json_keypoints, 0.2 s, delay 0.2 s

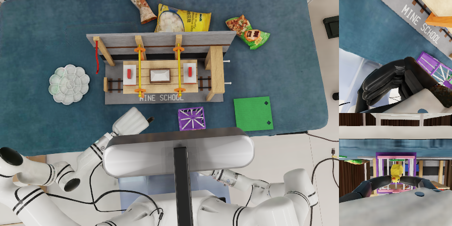R 235 -98 55, 96 0 -28, 0 100 0, 15, tips 2 103 114, -13 118 145, -18 70 92, -34 75 80, -51 77 69. L 305 92 153, 1 -26 -97, 51 -83 23, 65, tips 1 86 131, 16 142 147, 20 69 88, 37 74 78, 53 78 69. Camera 193 3 1127, 15 -1 -99, -10 -100 0
{"right": {"points": [119.7, -98.2, 87.9, 235.0, -115.2, 54.5, 234.9, -80.6, 54.5], "thumb": [2.3, 102.7, 113.6], "index": [-12.6, 118.4, 145.2], "middle": [-17.9, 69.6, 92.3], "ring": [-34.3, 74.5, 80.4], "little": [-50.5, 76.9, 69.1]}, "left": {"points": [303.8, 122.9, 268.5, 326.4, 56.7, 162.3, 283.3, 126.9, 143.0], "thumb": [1.1, 86.2, 130.7], "index": [16.0, 142.1, 147.2], "middle": [20.5, 68.8, 87.6], "ring": [37.1, 73.8, 77.8], "little": [53.2, 77.6, 69.3]}}

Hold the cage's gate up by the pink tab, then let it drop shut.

{"right": {"points": [121.1, -97.5, 89.3, 236.4, -109.7, 55.7, 236.3, -84.5, 55.8], "thumb": [2.1, 102.4, 114.2], "index": [-12.6, 118.5, 145.3]}, "left": {"points": [280.6, 0.2, 277.4, 291.5, -47.5, 162.5, 275.9, 19.3, 154.1], "thumb": [0.6, 89.1, 128.1], "index": [16.3, 136.5, 147.3]}}
